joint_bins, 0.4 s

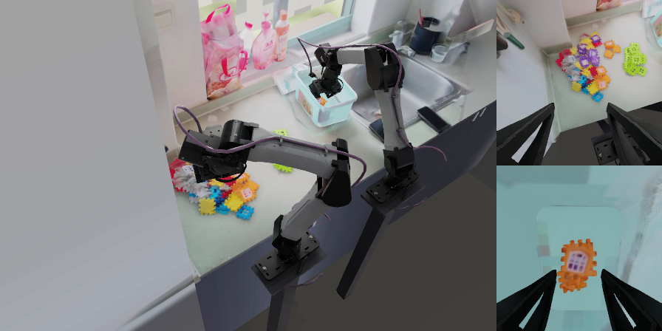R joints -12 129 98 -46 0 0, 471 -329 46, 22 -5 -97, -21 -98 0, 62. L joints 47 68 79 -82 33 59, 219 328 297, 58 -18 -79, -30 -95 0, 72. Camera -376 655 1093, 52 -38 -76, -58 -81 1

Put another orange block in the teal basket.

135 116 174 69 129 125 178 128 128 128 128 128 128 204
